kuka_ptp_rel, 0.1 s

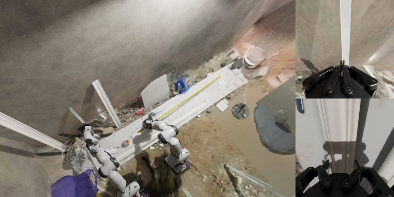R joints -6 30 7 -125 26 151 62, 541 -258 6, -3 27 -96, -100 -7 1, 88. L joints 5 49 -3 -73 -27 178 30, 930 400 272, 83 1 -57, 1 -100 0, 4. Camera 0 -1 2371, 34 -19 -92, -55 -84 -3

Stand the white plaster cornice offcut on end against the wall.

R: PTP_REL {A1 0.25, A2 0.18, A3 -0.12, A4 0.24, A5 -0.07, A6 0.01, A7 0.39}
R: GRIP(88.0)
L: PTP_REL {A1 0.00, A2 0.00, A3 0.01, A4 0.00, A5 0.05, A6 0.00, A7 -0.05}
L: GRIP(0.2)
